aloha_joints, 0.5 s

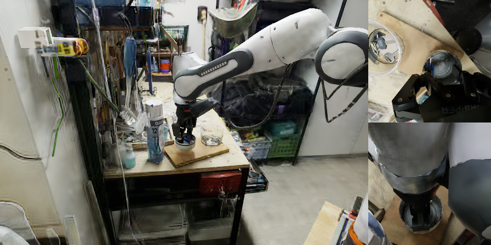R joints 4 19 2 -100 0 119 -3, 641 65 89, -2 0 -100, -15 99 0, 55. Camera 85 634 561, 63 -64 -44, -71 -71 1
[0.067, 0.336, 0.036, -1.738, -0.004, 2.076, -0.059, 0.62]

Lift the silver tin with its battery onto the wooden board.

[0.064, 0.400, 0.039, -1.732, -0.003, 2.144, -0.080, 0.71]
